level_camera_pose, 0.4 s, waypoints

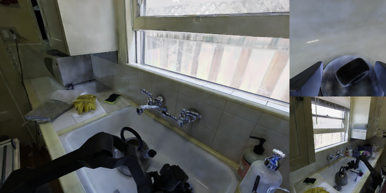R 197 636 356, 76 51 41, 47 1 -88, 54. Camera 503, 1 46 89, 100 -2 0
R549659339576551541547501412054

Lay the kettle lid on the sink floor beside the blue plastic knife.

R543645333576551541547501412086
